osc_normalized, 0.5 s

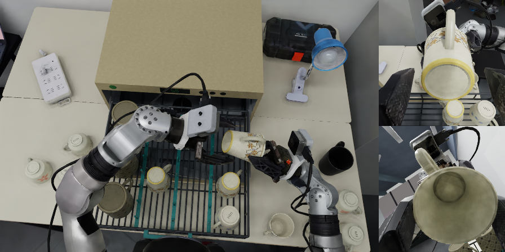R 302 -128 347, 16 83 54, 86 15 -49, 65. L 302 -85 368, -2 -93 -36, -100 2 1, 69. Camera 78 -20 958, 40 3 -92, 7 -100 0

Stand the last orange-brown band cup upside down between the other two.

[0.000, 0.000, 0.000, 0.000, 0.000, 0.000, -0.19, -0.005, -0.079, -0.032, 0.000, 0.000, 0.000, -0.69]
